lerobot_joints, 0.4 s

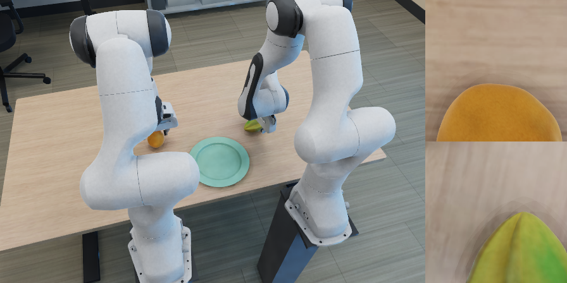R joints 2 41 0 -140 1 181 -56, 431 -232 49, -1 0 -100, 98 22 -1, 78. L joints -5 40 -1 -135 3 174 36, 467 200 66, -1 0 -100, 0 -100 0, 78. Camera -409 204 1072, 60 -17 -78, -27 -96 1
{"right_j1.pos": 2.4, "right_j2.pos": 41.3, "right_j3.pos": 0.4, "right_j4.pos": -139.9, "right_j5.pos": 1.1, "right_j6.pos": 180.5, "right_j7.pos": -56.1, "right_grip.pos": 100, "left_j1.pos": -4.6, "left_j2.pos": 40.0, "left_j3.pos": -0.7, "left_j4.pos": -134.5, "left_j5.pos": 3.4, "left_j6.pos": 173.6, "left_j7.pos": 36.4, "left_grip.pos": 100}

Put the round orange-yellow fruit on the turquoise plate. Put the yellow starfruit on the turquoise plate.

{"right_j1.pos": 3.3, "right_j2.pos": 45.6, "right_j3.pos": 0.2, "right_j4.pos": -136.5, "right_j5.pos": 1.7, "right_j6.pos": 181.9, "right_j7.pos": -55.1, "right_grip.pos": 100, "left_j1.pos": -5.1, "left_j2.pos": 43.8, "left_j3.pos": -0.1, "left_j4.pos": -131.7, "left_j5.pos": 3.5, "left_j6.pos": 175.3, "left_j7.pos": 36.2, "left_grip.pos": 100}
